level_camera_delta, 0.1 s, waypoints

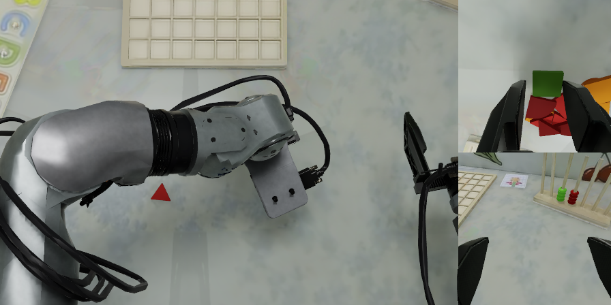R 241 576 117, -16 32 94, 99 1 17, 82. L 27 673 94, -1 100 1, -91 0 -41, 30. Camera 686, 0 99 13, 100 0 0

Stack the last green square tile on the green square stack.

R501501500500500500500 L500500499500500500499
